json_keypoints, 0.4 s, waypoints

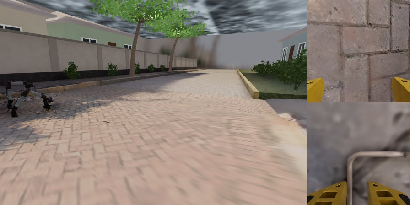R 435 -391 18, 15 8 -99, 46 -89 0, 18. L 335 254 218, 23 -44 -87, -39 -86 34, 71. Camera -216 -3563 759, 69 69 -22, 71 -71 0
{"right": {"points": [417.4, -400.9, 136.7, 426.3, -374.5, 18.4, 443.8, -408.4, 18.3]}, "left": {"points": [307.5, 307.1, 322.0, 317.6, 214.9, 233.4, 352.6, 292.7, 202.8]}}

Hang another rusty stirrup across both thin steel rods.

{"right": {"points": [404.9, -403.6, 163.5, 415.2, -372.4, 46.5, 435.5, -405.1, 45.9]}, "left": {"points": [307.5, 306.8, 322.2, 317.5, 214.4, 233.6, 352.7, 292.6, 202.9]}}
